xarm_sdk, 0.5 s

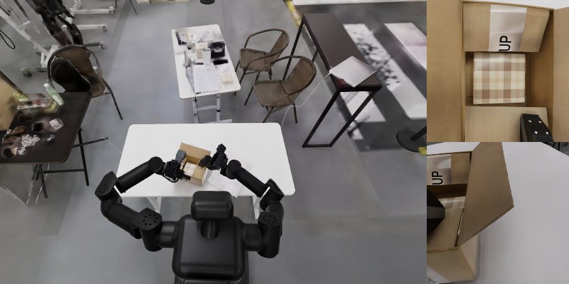R 501 93 108, 28 60 -75, -30 -68 -66, 0. L 398 209 125, 24 -8 -97, -30 -95 0, 107. Camera -178 -25 1359, 56 3 -83, 4 -100 -1
right.set_servo_cartesian([501.1, 92.6, 107.9, -138.5, -0.5, -24.4])
right.set_gripper_position(0)
left.set_servo_cartesian([398.0, 208.6, 124.7, 179.9, -14.8, -17.3])
left.set_gripper_position(850)

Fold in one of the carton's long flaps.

right.set_servo_cartesian([499.3, 89.7, 100.8, -139.7, -0.2, -24.6])
left.set_servo_cartesian([461.3, 190.5, 116.1, 180.0, -15.1, -17.2])
